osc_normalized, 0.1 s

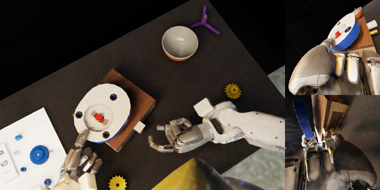R 334 -82 87, 75 54 -38, 30 -78 -54, 39, tips -46 -70 196, -43 -120 200, -22 -78 99, -2 -81 93, 16 -87 81. L 421 94 135, 56 -83 5, 1 -6 -100, 30, tips -44 77 191, -43 120 197, -20 79 100, 0 81 94, 18 85 83. Camera 222 31 955, 26 -15 -95, -50 -86 0

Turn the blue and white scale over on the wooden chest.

[0.006, 0.010, -0.023, -0.016, 0.006, 0.008, 0.15, 0.000, 0.000, 0.000, 0.000, 0.000, 0.000, 0.000, 0.000, 0.000, 0.000, 0.000, 0.000, 0.000, 0.000, 0.000, -0.010, 0.001, -0.012, 0.000, 0.000, 0.000, 1.00, 0.000, 0.000, 0.000, 0.000, 0.000, 0.000, 0.000, 0.000, 0.000, 0.000, 0.000, 0.000, 0.000, 0.000, 0.000]
